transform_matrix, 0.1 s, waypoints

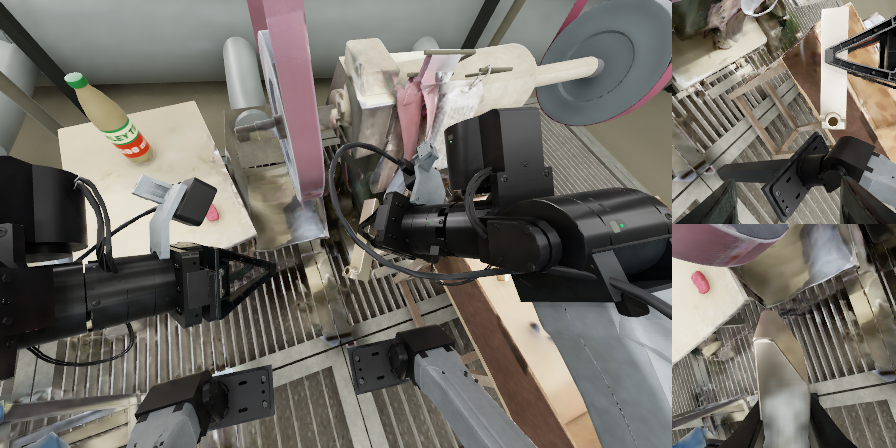R 196 -113 230, 44 39 -81, -19 -84 -51, 19. L 155 55 262, 22 -80 -56, -43 -59 68, 51. Camera 54 -2 564, 42 -16 -89, -18 -98 9
right matrix: 0.878 -0.193 0.437 0.196 -0.379 -0.837 0.393 -0.113 0.291 -0.512 -0.809 0.230; gripper: 0.019
left matrix: 0.875 -0.433 0.216 0.155 -0.095 -0.592 -0.800 0.055 0.475 0.679 -0.559 0.262; gripper: 0.051

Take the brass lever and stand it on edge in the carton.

right matrix: 0.878 -0.165 0.450 0.199 -0.326 -0.893 0.310 -0.139 0.351 -0.419 -0.837 0.235; gripper: 0.000
left matrix: 0.867 -0.444 0.225 0.156 -0.092 -0.587 -0.805 0.056 0.489 0.677 -0.550 0.265; gripper: 0.052
